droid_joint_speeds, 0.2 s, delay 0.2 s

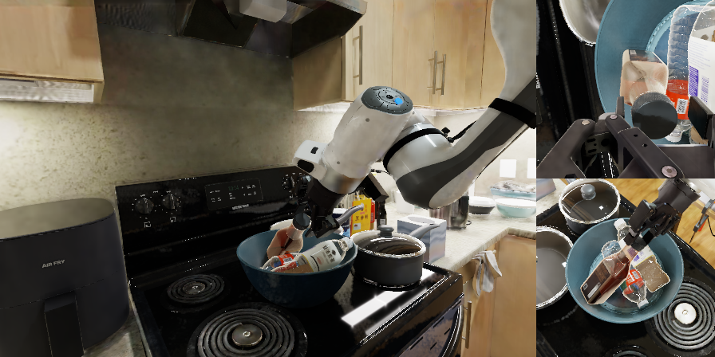R joints -9 0 12 -134 -73 170 -6, 624 70 199, 68 -14 -72, -71 13 -69, 62. Camera 179 481 392, 81 -57 -14, -58 -81 -4

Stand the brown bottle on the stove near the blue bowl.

[0.00, -0.01, 0.00, -0.01, 0.05, -0.01, -0.02, 0.81]
